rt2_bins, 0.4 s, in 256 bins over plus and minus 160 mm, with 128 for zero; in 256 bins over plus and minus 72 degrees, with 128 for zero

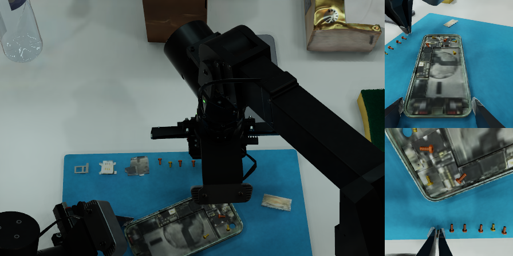R 403 -53 23, 1 1 -100, -3 100 1, 4. L 275 52 12, 38 -83 -41, -91 -41 0, 73. Camera 3 0 860, 47 -2 -88, -1 -100 2

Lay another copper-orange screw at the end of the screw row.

0 127 128 138 128 128 127 200 128 128 128 128 128 128 73
